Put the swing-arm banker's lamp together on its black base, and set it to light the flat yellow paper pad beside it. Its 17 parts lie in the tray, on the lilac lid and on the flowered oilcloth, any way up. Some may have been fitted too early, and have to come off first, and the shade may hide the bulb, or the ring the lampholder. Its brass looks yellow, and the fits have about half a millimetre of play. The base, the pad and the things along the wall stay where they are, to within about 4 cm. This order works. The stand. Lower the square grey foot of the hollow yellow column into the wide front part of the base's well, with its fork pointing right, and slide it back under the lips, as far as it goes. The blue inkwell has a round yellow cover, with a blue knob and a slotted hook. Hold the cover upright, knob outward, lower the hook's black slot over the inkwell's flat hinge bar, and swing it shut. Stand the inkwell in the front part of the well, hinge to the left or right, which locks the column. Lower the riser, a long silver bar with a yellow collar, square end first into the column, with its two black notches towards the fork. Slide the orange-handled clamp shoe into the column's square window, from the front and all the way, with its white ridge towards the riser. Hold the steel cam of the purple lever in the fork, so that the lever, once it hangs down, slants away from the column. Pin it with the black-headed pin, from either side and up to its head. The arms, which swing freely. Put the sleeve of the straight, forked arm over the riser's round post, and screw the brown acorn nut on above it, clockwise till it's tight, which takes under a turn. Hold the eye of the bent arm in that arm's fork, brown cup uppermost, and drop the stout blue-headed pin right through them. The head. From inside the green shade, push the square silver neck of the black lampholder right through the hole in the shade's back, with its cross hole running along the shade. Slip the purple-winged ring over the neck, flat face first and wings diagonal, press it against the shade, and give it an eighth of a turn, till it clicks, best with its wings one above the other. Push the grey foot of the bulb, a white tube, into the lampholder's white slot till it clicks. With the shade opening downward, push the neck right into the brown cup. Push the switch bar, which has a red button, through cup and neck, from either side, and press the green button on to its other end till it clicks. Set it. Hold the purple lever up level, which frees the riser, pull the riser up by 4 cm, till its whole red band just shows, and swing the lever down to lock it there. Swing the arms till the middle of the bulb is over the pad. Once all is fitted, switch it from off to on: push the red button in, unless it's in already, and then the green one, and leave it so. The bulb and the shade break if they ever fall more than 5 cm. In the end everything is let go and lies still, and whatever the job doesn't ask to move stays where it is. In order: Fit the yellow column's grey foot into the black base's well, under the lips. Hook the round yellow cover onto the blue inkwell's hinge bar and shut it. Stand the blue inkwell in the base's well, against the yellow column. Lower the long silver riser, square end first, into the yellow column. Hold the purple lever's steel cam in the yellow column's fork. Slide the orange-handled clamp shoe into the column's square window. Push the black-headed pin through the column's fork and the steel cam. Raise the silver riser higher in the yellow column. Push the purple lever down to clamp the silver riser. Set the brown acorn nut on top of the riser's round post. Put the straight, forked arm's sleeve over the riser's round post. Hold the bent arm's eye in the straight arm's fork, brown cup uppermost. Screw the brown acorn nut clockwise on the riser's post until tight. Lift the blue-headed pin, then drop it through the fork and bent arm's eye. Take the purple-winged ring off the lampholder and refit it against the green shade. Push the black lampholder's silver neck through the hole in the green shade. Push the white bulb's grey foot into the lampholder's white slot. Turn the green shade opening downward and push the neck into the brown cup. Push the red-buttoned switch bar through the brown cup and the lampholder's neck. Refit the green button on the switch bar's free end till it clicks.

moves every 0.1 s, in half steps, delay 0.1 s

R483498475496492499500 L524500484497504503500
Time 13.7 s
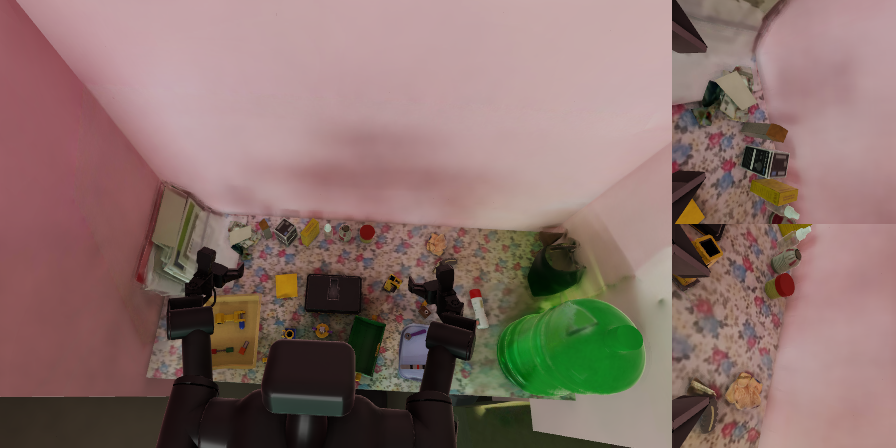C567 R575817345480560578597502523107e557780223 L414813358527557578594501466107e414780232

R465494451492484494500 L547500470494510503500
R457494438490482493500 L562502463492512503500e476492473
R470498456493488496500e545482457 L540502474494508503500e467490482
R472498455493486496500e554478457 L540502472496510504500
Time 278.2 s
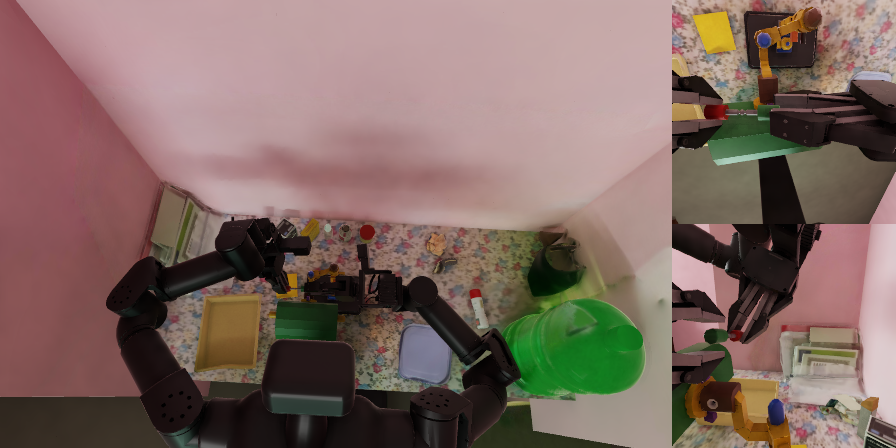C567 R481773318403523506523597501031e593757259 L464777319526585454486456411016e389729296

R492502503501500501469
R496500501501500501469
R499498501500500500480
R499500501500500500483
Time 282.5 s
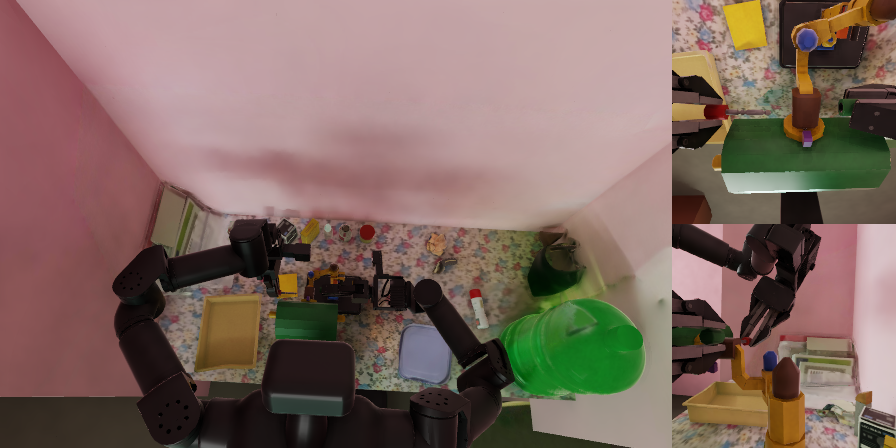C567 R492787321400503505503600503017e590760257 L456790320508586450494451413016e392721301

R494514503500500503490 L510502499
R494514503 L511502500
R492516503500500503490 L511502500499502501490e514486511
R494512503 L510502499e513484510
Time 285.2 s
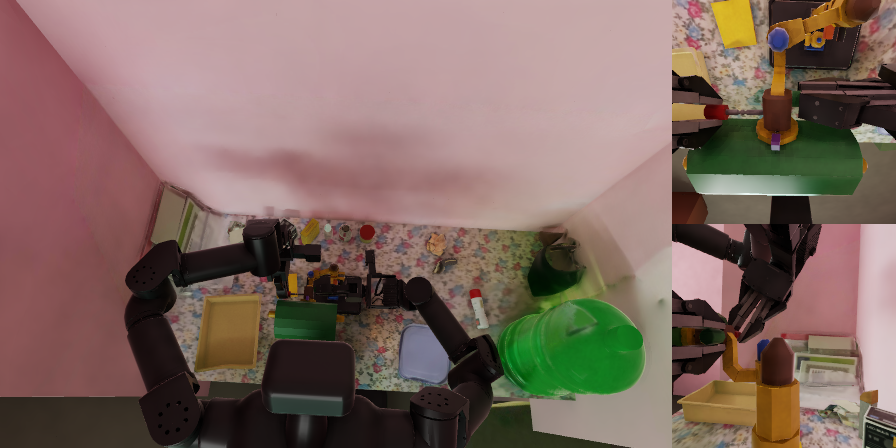C567 R487791322400502503502600503017e586762261 L463791319508586450497450414016e399720304

L514498500
L516498499
L516498499
L516498499
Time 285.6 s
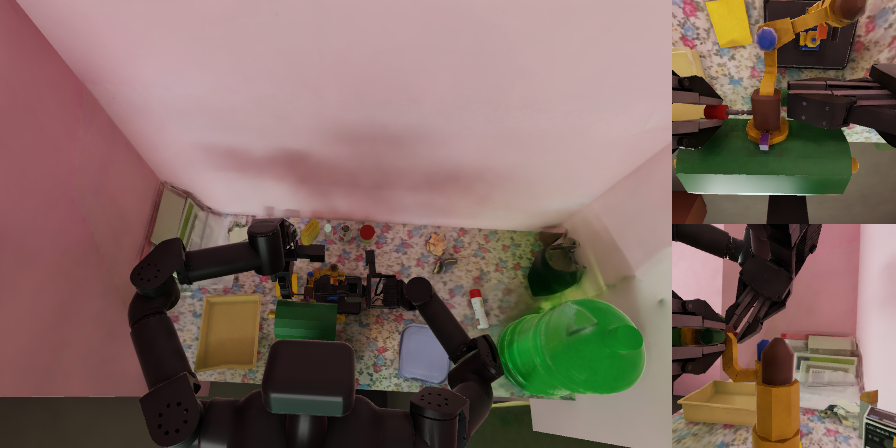C567 R487791322400502503502600503017e586762261 L465791319508586450497450414016e401719305

L516498499
L516500499
L516500499
L514498497
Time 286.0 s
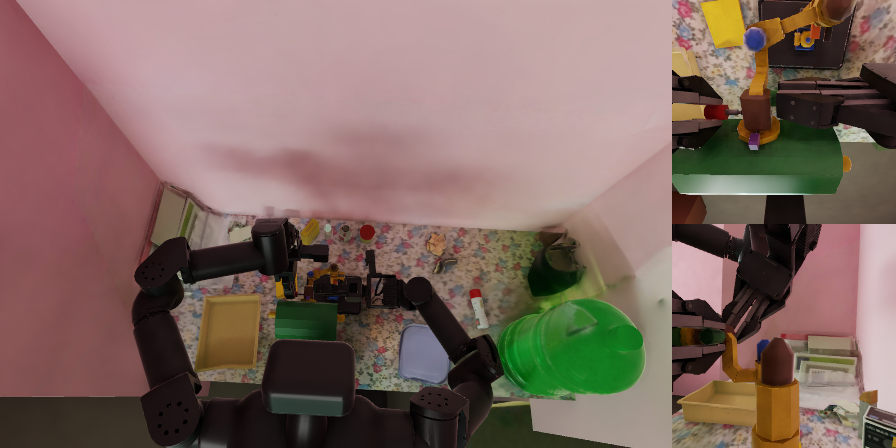C567 R487791322400502504502600503017e586762261 L468791319508586450497450414016e403720306

L514498497
L516498499
L516498499e513490507
L514500497e513490507
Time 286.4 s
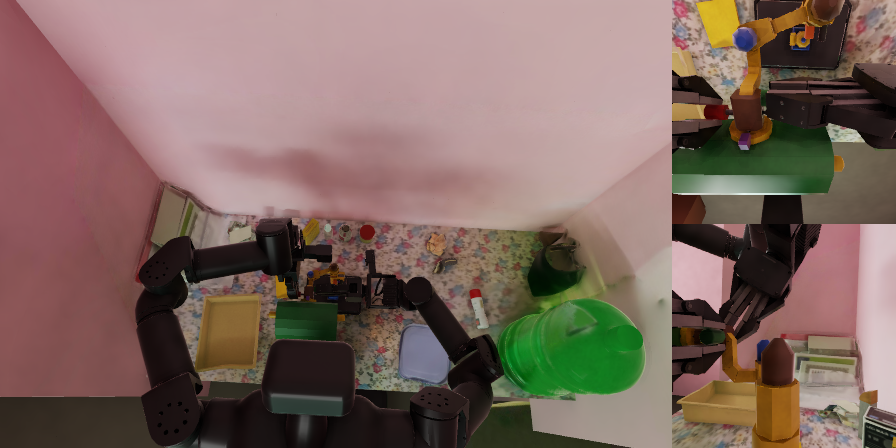C567 R487791322400502504502600503017e586762261 L470791319508586450497450414016e405720307

L513498499
L513498499
L514498497
L510498499
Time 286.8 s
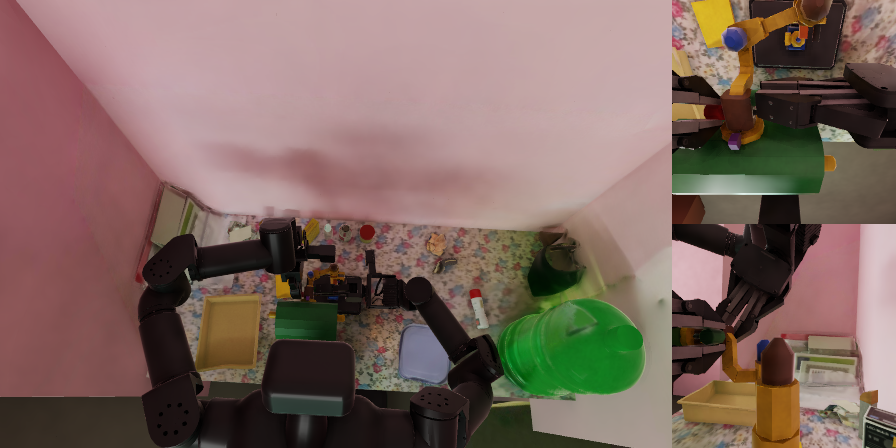C567 R487791322400502503502600503017e586762261 L473791318508586450498450414016e407719308

L507498499
L507498499
L507498499
L507498499
L507498499
L507498499
L507498499
R517500497 L503500500
R528498497
